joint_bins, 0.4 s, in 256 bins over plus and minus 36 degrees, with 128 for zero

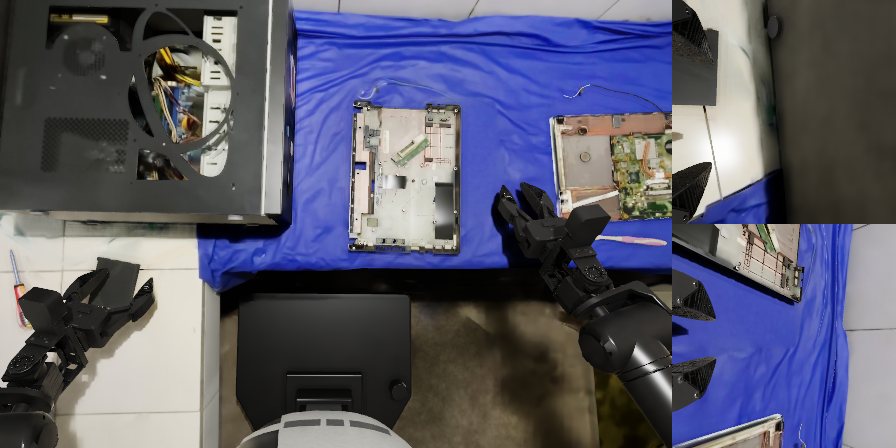R joints 22 -63 10 -105 -60 8 -10, 445 -395 57, 78 11 -61, 14 -99 0, 36. L joints 53 29 30 -127 33 37 -16, 266 395 44, 64 -18 -74, -18 -98 8, 92. Camera 301 -1 843, 8 -3 -100, 1 -100 3

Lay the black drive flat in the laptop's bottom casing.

128 128 128 128 128 128 128 102 138 128 140 133 121 120 120 255
